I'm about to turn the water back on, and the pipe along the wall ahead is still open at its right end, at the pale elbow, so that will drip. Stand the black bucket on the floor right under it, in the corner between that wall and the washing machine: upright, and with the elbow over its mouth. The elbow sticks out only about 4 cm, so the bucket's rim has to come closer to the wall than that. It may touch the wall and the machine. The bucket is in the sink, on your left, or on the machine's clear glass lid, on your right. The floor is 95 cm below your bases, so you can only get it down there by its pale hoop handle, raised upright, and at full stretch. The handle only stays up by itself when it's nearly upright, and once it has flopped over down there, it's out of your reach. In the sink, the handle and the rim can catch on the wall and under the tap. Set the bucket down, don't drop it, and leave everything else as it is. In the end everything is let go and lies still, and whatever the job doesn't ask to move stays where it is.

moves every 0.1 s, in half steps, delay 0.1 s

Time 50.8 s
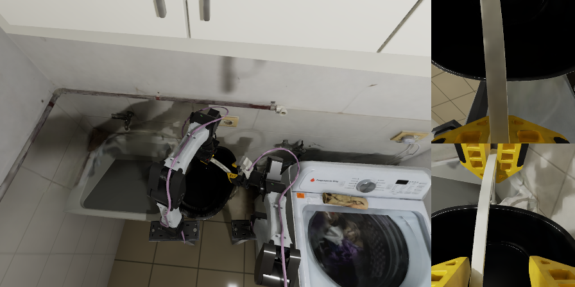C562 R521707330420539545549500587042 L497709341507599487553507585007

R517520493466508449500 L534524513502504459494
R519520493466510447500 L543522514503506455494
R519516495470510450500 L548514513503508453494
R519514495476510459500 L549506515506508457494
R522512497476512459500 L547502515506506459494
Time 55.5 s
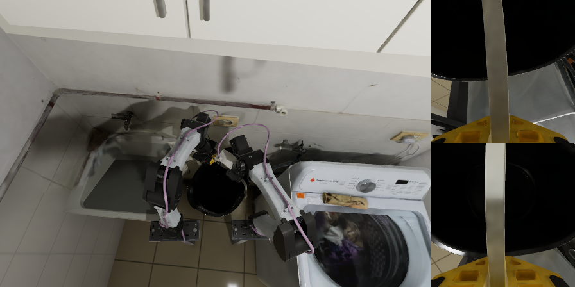C562 R522712329476595519556497583008 L503716344537592488555489583009

L498500500498500500517
R499494506504494499493 L494506503
R498492510506494499493 L493510505
R498492510506492499493 L495510507
R503520510506490499493 L484496513503502506517
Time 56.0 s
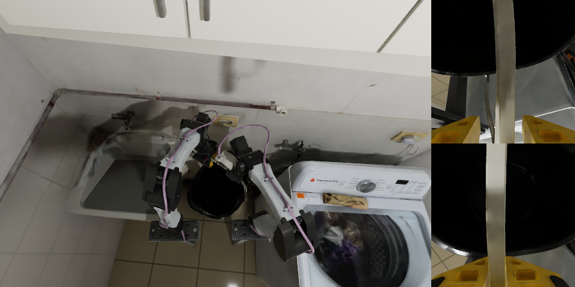C562 R522713327477596517559500581008 L503715343539591487554489583029

R512550510506488499493 L474482516503500508517
R518578509504486501493 L467472521503498508509
R515566506502488502493 L470482515501498508500
R511564506502486502493 L471484508500496510511
R506566511507486505493 L471484506500492514511
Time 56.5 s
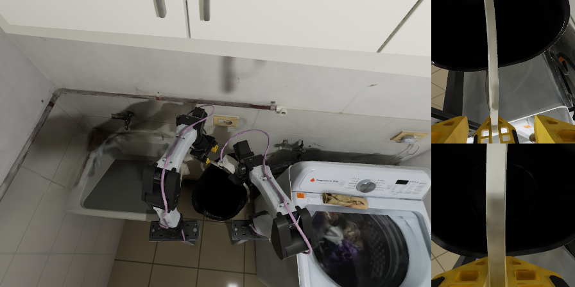C562 R526724327478596516556499583008 L500709346538592491552487584048

R506578513507486507493 L468476513502488516506
R504562512507488505493 L472482512502490516500
R503562510505488505493 L472480512503486518510
R504566512507490505493 L472478512505482519510
R508580513507492505493 L470472515508476523506
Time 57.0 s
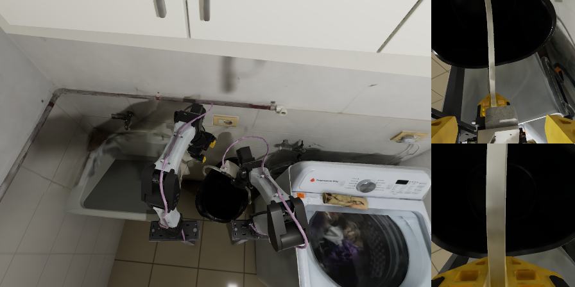C562 R529738327478596515551498586008 L497705348532594495549488586062

R505564509505494505493 L475478512507480519500
R507564509507494505493 L474474512507480521510
R506566511507496505493 L474470512510480523510
R508580511509496507493 L474464514512478525505
R505562509507496505493 L479472509509482521500
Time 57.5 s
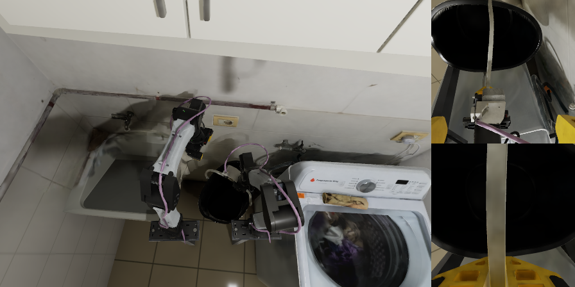C562 R533753328478596515551498586008 L493699351523597502539489592075

R507562509507496505493 L477472508509480521510
R506566513509494505493 L475470510510478523510
R510580513509496507493 L474464514512476525506
R505562505507496505493 L477472512509482521500
R505560505507496505493 L475476512507480521510
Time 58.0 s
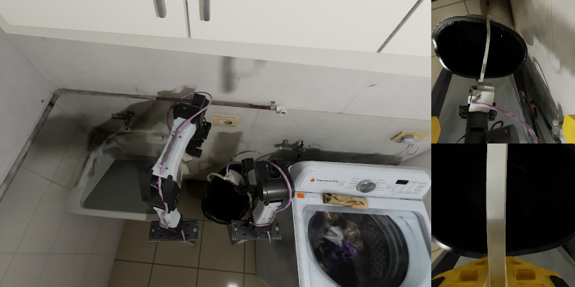C562 R536769328478597515551498586008 L490692354512599510529486595085

R505564509509494505493 L474480512506478523510
R510580511507496505493 L472476516508476527506
R507562505505496505493 L478488513506482523500
R507560507507496505493 L481502509501488518500
R506562513509496505493 L487510506498492514500
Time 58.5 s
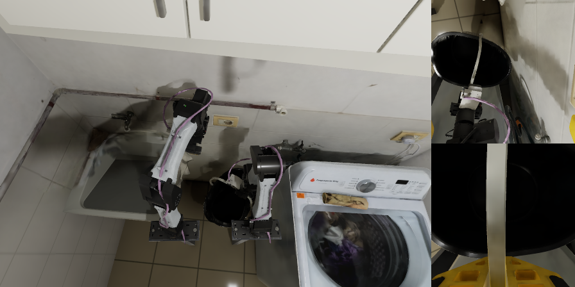C562 R539783328478597514551499586008 L487686355502598517519483597094

R508578513507496507493 L491512507498496510500
R505560505505496505493 L493510509499498508500
R506558499505494505493 L495510509499500508500
R504562499505494505493 L495510509499500508500
R507578491501494506493 L497510509499500506500
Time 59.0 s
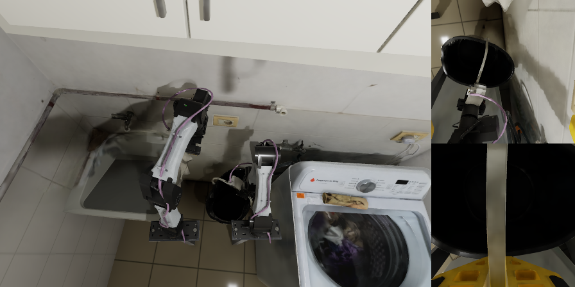C562 R542797332479596518551495586008 L486686355498599517517484597094

R504562483499496506493 L499506506
R503560481499496506493
R503564481497496507493
R504580485497496509493
R501560480497496507493
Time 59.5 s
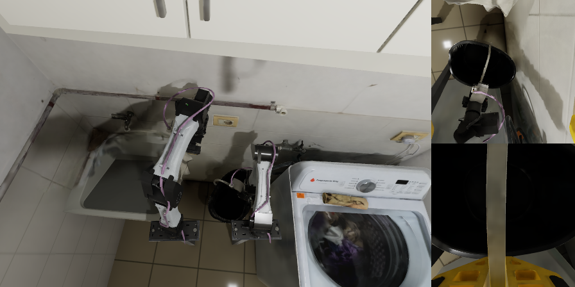C562 R545812334479596520551493586008 L485687356496599516518485597094

R500560476495496507493
R500564476495494507493
R505582479495496509493
R502562471495496509493
R501562467493496509493
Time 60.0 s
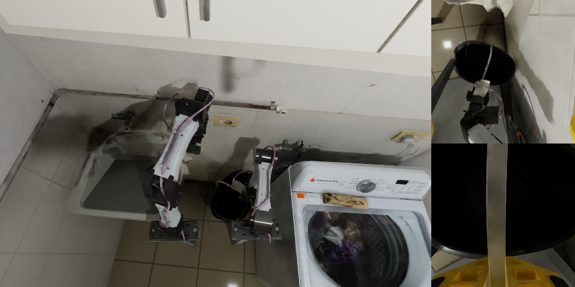C562 R549827335479596521551492586008 L485687356496599516518485597094

R500564472493494509493
R502580475493494509493
R495558466491494509493
R494554460487494510493
R492552459487494510493
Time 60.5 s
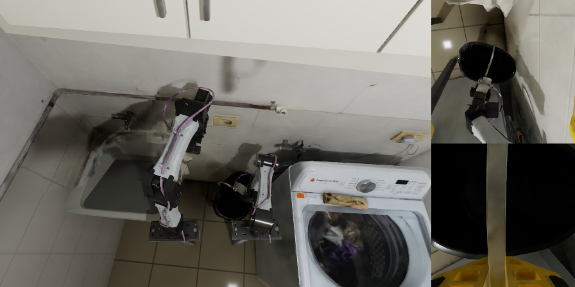C562 R553841338480595524551489586008 L485687356496599516518485597094

R494556462487496510493
R487538455487496510493
R485532456487496510493
R485528456488496512493
R487532457488496512493
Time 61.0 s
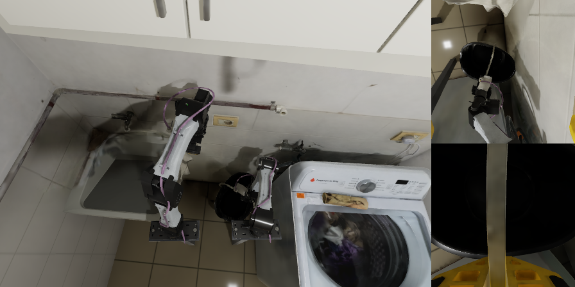C562 R555849339480595523550490586008 L485687356496599516518485597094

R485528456488496512493
R483522456487496510493
R479520457489496510493
R482520458490496512493
R484522458490496512493
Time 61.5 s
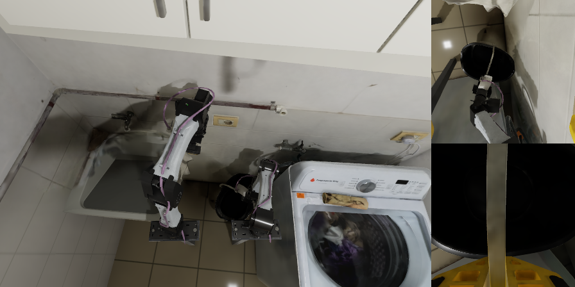C562 R557854339480595523550490586008 L485687356496599516518485597094

R482518458490498512493
R480512459489498510493
R477506457489498510493
R478504459489498510493
R477504457489498510493
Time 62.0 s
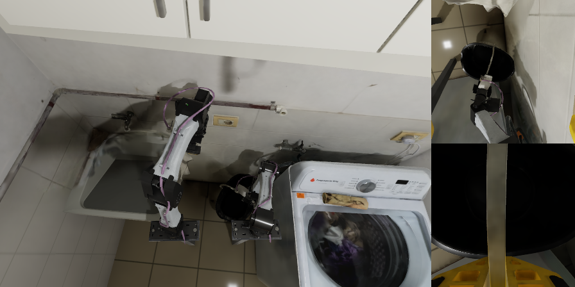C562 R557856339480595523550490586008 L485687356496599516518485597094

R478504459489498510493
R478504459489498510493
R480504465491498509493
R484502476493498507493
R492500489
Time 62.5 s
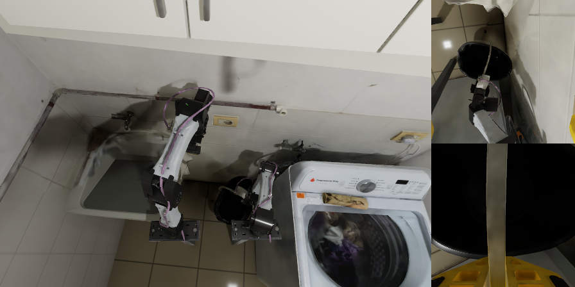C562 R555856335477595519549494587008 L485687356496599516518485597094

hold
R501498506
R503498508
R503498508
R503498508
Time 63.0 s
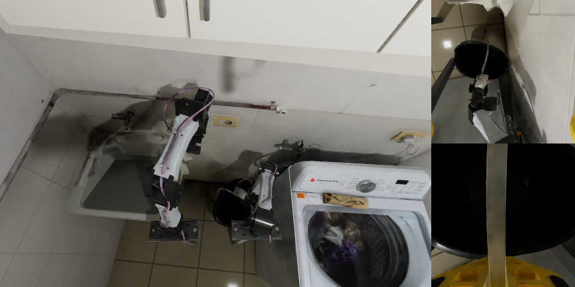C562 R554856333475595517549498587008 L485687356496599516518485597094

R503498506
R503498508
R503498506
R503498504
R503498504
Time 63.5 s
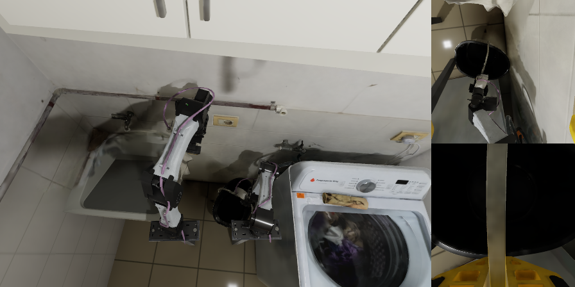C562 R554856333475595517549497587008 L485687356496599516518485597094

R512504512
R521510519499498496493
R528516526
R530518522497496494493
R526520508495496495493
R521522495491496495493
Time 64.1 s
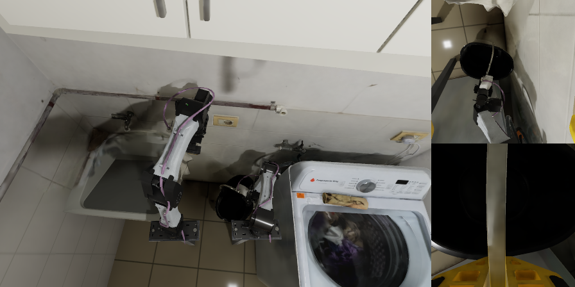C562 R559857340476595520548494587008 L485687356496599516518485597094

R519522489491496495493
R515524490491498495493
R510526486493500495493
R506524483493500495493
R505524481493500495493
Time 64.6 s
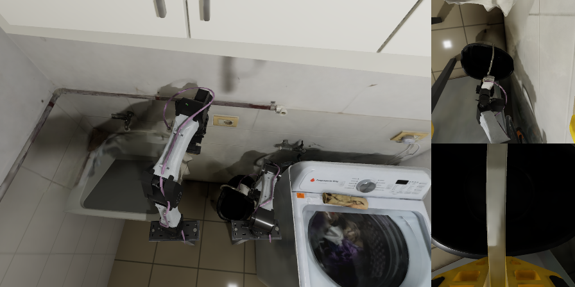C562 R561860341476595518547495588008 L485687356496599516518485597094

R508524485495500495493
R506522487495500495493
R506516485495500495493
R506512485493502495493
R506510487493502495493
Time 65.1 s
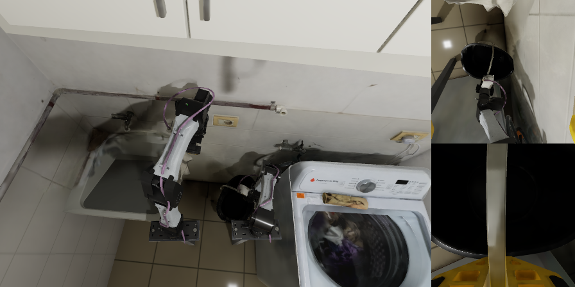C562 R561863341476595518546495588008 L485687356496599516518485597094

R506510487493502495493
R506510485495502495493
R504508485495502495493
R502506488
R501504494
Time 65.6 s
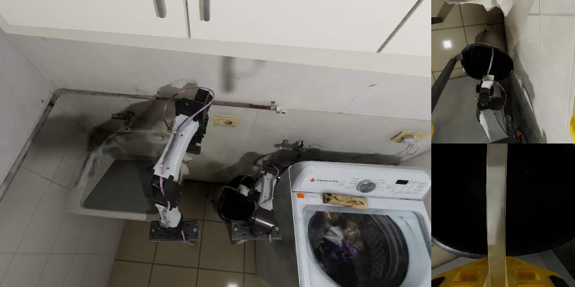C562 R562863340478596517546495588008 L485687356496599516518485597094

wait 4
R500502500
R500506500
R500506498
R499508496
R500506498500500500540
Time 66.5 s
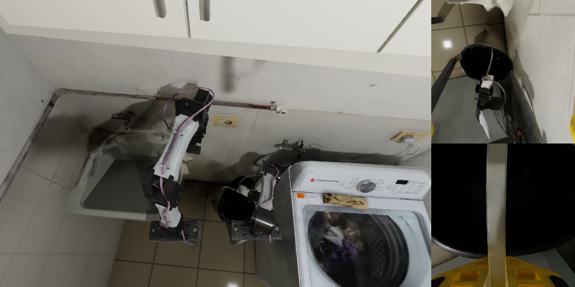C562 R562864340479596516547496588008 L485687356496599516518485597094

R499506496500500500540
R497506494498500500540
R497506490498500500535
R496504488496498501528
R496504488498500500511
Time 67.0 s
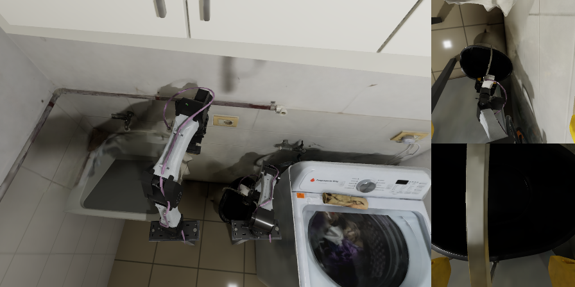C562 R562864341479596517547494588075 L485687356496599516518485597094

R497502494
R499500496
hold
R497484492498500500507
R492470489500498500507
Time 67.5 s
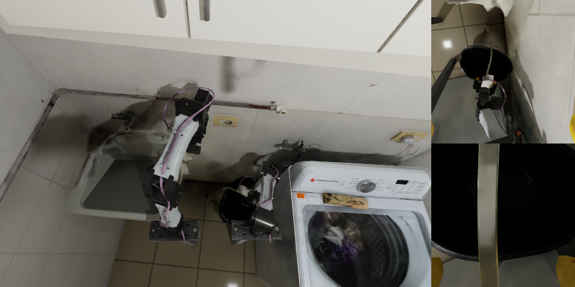C562 R562865340479596517547495588082 L485687356496599516518485597094

R490454489500500500511
R496440513506500497508
R495424531514500496500
R489414532515500494500
R481400523515500494500
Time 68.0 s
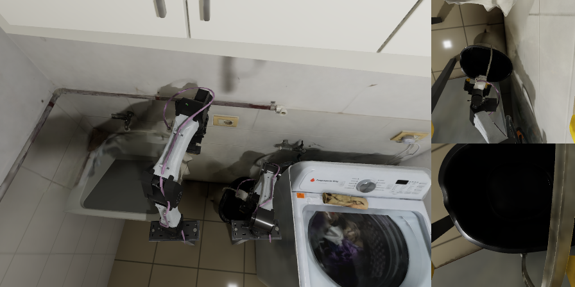C562 R557856329476597510547502588094 L485687356496599516518485597094

R478396515514500496500
R485384522514502496500
R493378533515502494500
R494370539515502494500
R492370538515502494500
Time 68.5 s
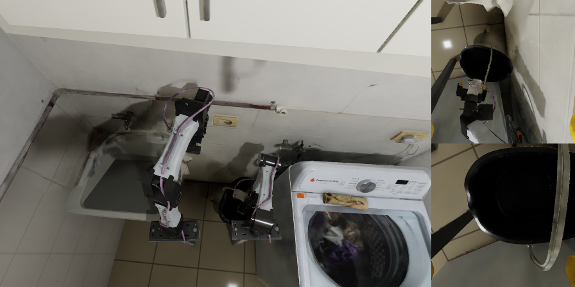C562 R551835324476597510546502589094 L485687356496599516518485597094

R497412533511502494500
R504456530509504495500
R510488527507504495500
R509494519505502495500
R509494519505502495500
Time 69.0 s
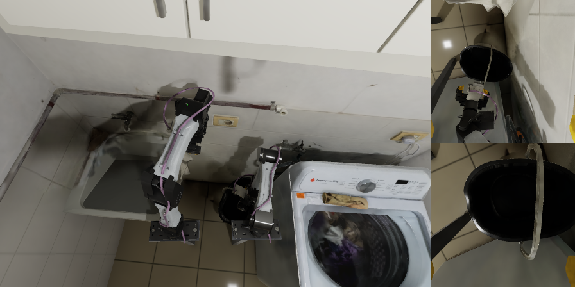C562 R549822327477596514547498589094 L485687356496599516518485597094

R509494519505502495500
R507494517506500497500
R506494515
R504494514
R503496510
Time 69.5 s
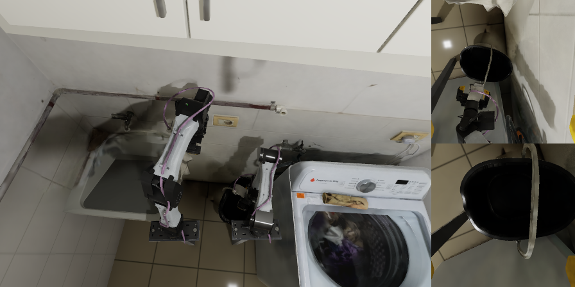C562 R550821328478596516547496588094 L485687356496599516518485597094

R501498504
hold
hold
hold
hold
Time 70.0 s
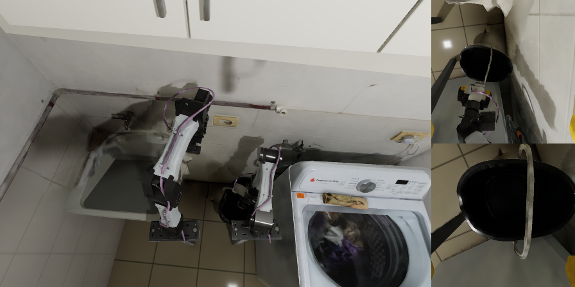C562 R550821329478596517547495588094 L485687356496599516518485597094

hold
hold
hold
hold
hold
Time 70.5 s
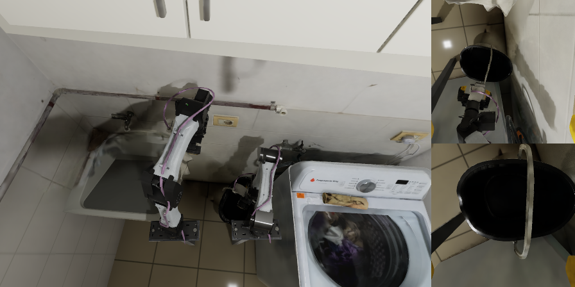C562 R550821329478596517547495588094 L485687356496599516518485597094

hold
hold
hold
hold
hold
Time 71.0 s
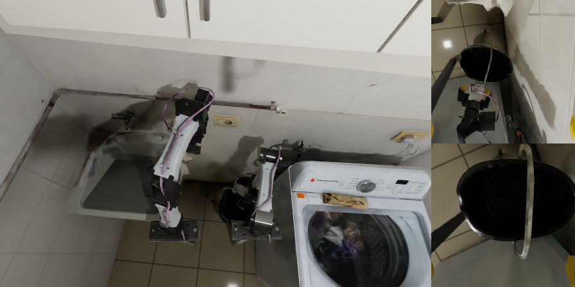C562 R550821329478596517547495588094 L485687356496599516518485597094

done
